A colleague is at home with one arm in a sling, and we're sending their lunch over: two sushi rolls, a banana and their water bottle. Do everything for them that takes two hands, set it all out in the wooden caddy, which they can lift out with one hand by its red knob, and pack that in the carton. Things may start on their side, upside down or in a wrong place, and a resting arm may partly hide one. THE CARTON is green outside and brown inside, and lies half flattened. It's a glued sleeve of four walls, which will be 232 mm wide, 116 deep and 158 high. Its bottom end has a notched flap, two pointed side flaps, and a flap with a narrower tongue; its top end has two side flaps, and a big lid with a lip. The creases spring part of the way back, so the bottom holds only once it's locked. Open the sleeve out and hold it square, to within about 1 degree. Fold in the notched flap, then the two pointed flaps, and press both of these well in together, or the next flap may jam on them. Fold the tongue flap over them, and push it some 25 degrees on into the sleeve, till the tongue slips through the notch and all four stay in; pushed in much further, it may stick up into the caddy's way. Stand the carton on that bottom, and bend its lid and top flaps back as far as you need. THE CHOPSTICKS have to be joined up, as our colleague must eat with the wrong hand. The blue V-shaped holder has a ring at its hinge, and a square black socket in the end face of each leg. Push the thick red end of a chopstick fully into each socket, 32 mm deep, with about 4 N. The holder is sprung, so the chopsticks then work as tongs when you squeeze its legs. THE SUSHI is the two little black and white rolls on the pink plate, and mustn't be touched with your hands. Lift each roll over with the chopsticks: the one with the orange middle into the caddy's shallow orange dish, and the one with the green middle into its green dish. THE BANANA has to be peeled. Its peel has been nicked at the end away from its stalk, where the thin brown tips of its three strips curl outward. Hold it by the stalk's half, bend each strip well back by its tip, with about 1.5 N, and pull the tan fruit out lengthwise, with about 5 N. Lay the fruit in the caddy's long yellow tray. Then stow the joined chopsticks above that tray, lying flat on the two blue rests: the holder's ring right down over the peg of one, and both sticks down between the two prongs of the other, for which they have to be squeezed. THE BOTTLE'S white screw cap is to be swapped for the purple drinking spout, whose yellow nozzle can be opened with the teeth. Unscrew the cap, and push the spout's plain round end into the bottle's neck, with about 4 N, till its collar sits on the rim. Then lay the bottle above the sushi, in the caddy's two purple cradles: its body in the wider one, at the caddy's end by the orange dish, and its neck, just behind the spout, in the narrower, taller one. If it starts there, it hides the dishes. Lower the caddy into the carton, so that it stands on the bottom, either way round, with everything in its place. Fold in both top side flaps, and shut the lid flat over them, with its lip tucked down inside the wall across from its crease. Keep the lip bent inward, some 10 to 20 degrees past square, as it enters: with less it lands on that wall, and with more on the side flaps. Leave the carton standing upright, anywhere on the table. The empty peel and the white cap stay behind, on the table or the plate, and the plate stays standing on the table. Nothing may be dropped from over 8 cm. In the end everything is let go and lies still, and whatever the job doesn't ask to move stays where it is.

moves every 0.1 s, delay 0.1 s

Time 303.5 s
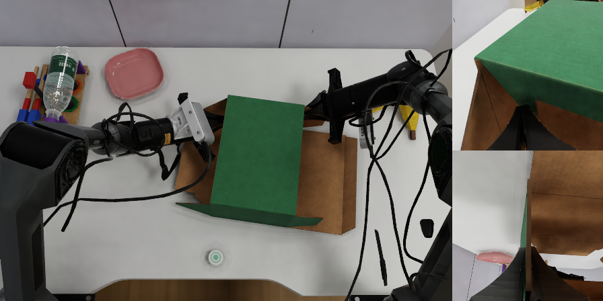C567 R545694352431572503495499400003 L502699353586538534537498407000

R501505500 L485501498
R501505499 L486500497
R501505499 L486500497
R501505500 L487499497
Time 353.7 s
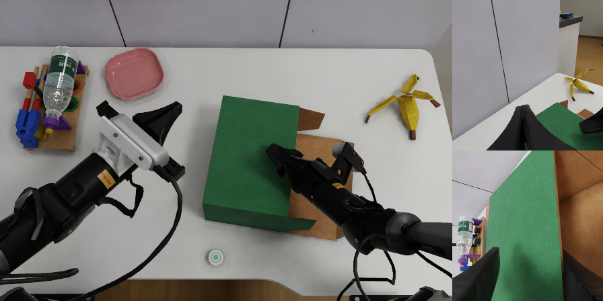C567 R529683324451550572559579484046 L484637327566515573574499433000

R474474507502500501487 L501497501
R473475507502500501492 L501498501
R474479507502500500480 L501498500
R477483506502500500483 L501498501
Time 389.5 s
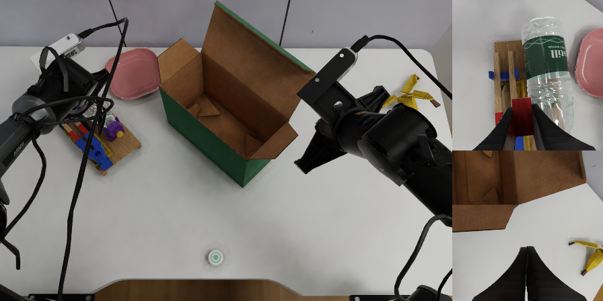C567 R541644325493584554573467559000 L424680354470590533572499569016

L496496504503500503490
L496498503502500503490
L496501502502500503490
L496502502501500503490
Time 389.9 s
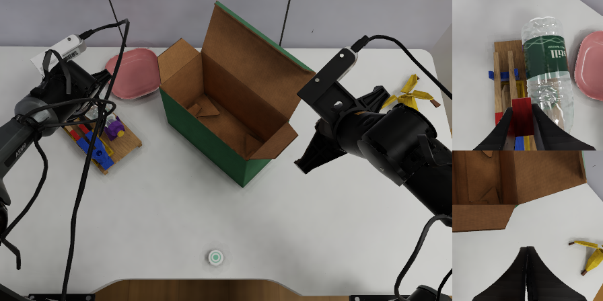C567 R541644325493584554573467559000 L424681354470589534572498570016

L496500502
L496499501
L497499501501500502522
L496499501501500502522
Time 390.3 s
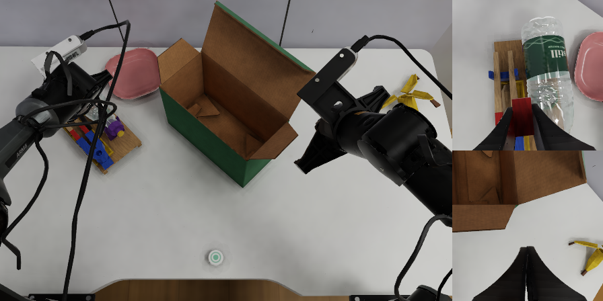C567 R541644325493584554573467559000 L424681355469588535572498569018

L496500501500500502517
L495500498499499503500
L494500497499499503500
L494500497498499503500
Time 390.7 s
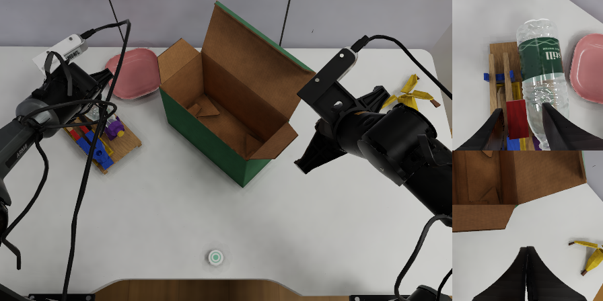C567 R541644325493584554573467559000 L425681356470588537573496568037

L494500497498499503500
L494500497498499503500
L494500497498499503500
L494500497498499503500
L494500497498499503500
L495499497499499503500
L496499498
L497499498
L498499497
L498500497
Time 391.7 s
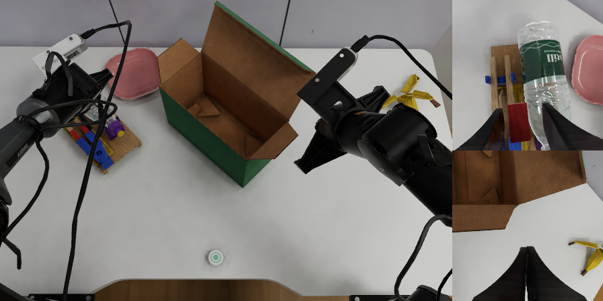C567 R541644325493584554573467559000 L424681356469587537573497568037

L498500497
L498500497
L498500497
L498500497
L499500497
L499500498
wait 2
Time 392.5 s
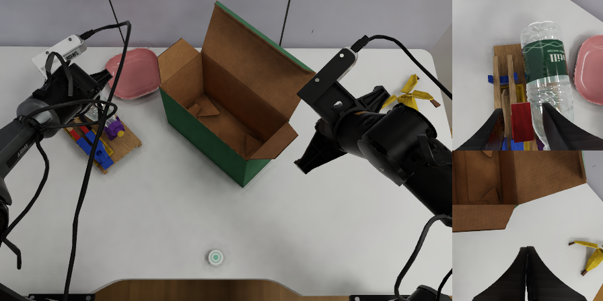C567 R541644325493584554573467559000 L424681356468587537572498569037

hold
L505487494
L510475489
L510472489501507500519
L509473492502514499519
L504482496503520498509
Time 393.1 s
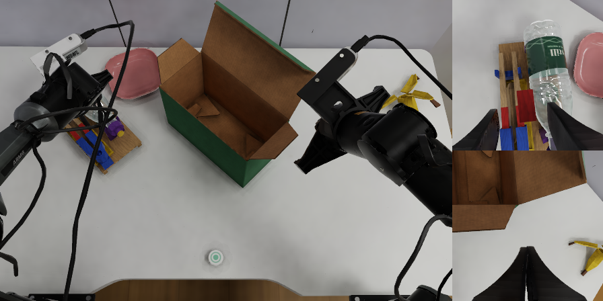C567 R541644325493584554573467559000 L425675352467587537574500567051

L501491498503524499500
L500495501504526498500
L499495503505526498500
L500494504505526498500
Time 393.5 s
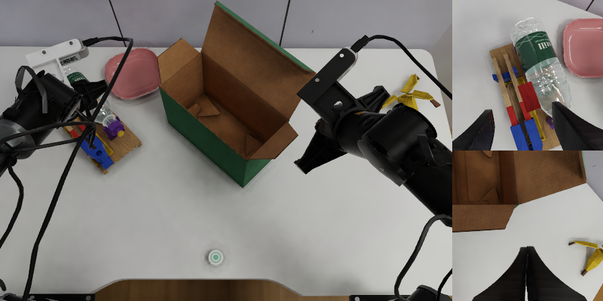C567 R541644325493584554573467559000 L425673350480587545591499542056

L500494504505526498500
L500494504506526498500
L500493504506526498500
L499492504507526498500
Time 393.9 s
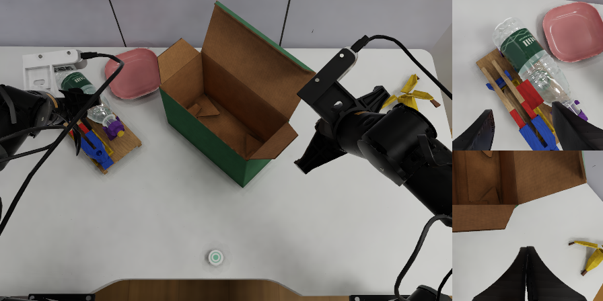C567 R541644325493584554573467559000 L424674349493587549598498518056

L499491505507526499500
L498490505508526499500
L497490505508525499500
L497490504507525499500
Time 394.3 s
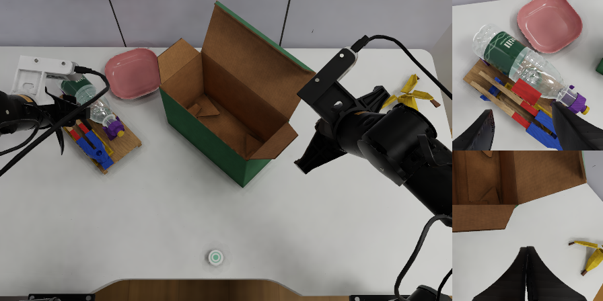C567 R541644325493584554573467559000 L424673348512585552599495484056

L497492502506525499500
L498493502505525499500
L497493504506525499500
L497494504506525499500
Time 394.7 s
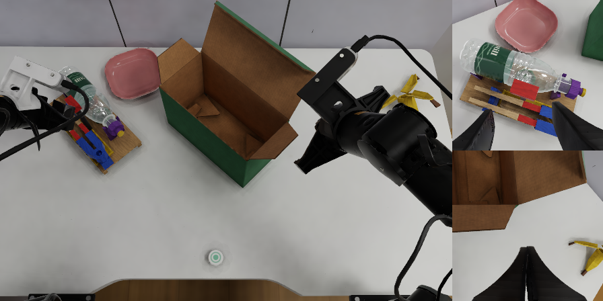C567 R541644325493584554573467559000 L423672347526583550592496460056

L497494504505525499500
L496494503505525499500
L497493502505525499500
L498494503504517498500
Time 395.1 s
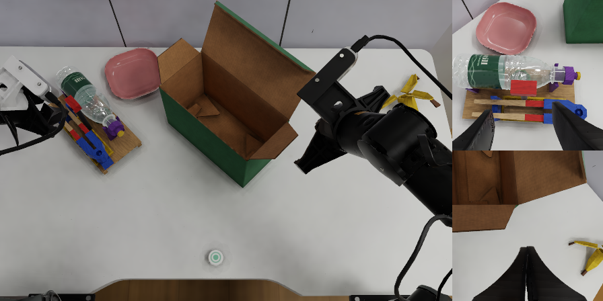C567 R541644325493584554573467559000 L421671346540581543574498433056

L500494504503509498500
L500495505502502498500
L500495505
L500495505502499498500
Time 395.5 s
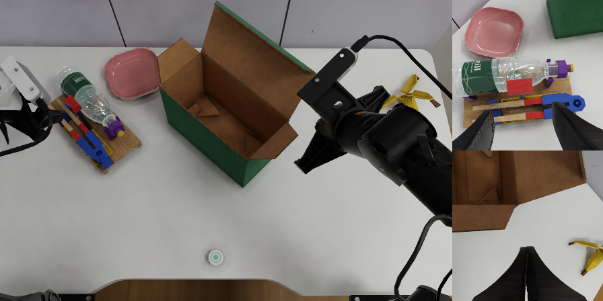C567 R541644325493584554573467559000 L421671345544580540568499427056

L500495505502499498500
L500495505502499498500
L500495505502499498500
L500495505502499498500
L499496504
L499498503
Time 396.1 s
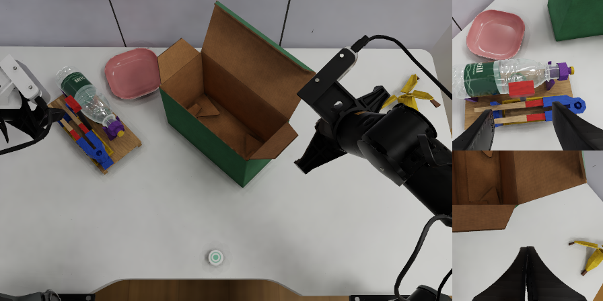C567 R541644325493584554573467559000 L421670346545580541569498428056

hold
hold
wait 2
L506508505
L510515508
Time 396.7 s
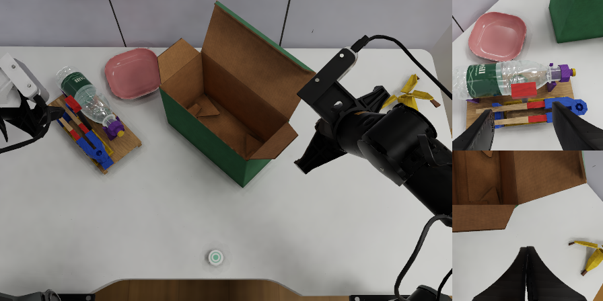C567 R541644325493584554573467559000 L421670347545579541569498428056

L509515508
L509516508
L509516507
L509515507
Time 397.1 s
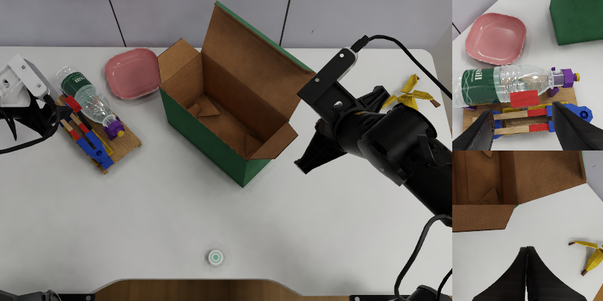C567 R541644325493584554573467559000 L423674350546579542569498428056

L508514505
L505511504
L505510503
L505510503
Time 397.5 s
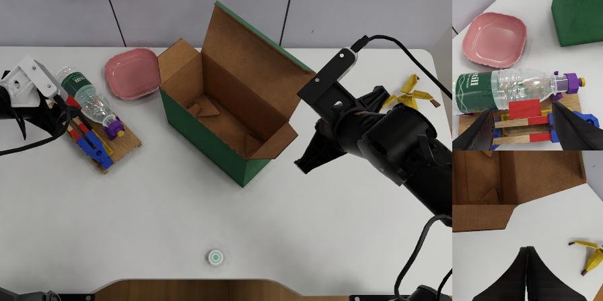C567 R541644325493584554573467559000 L425677351546579542569498428056

L505510503
L505511503
L504508502
L503506501
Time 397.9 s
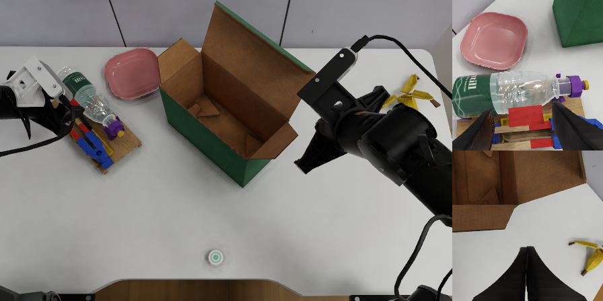C567 R541644325493584554573467559000 L426679352546579542569498428056

L502505500
L502504500500500501460
L501504499500500501460
L501504499500500501460
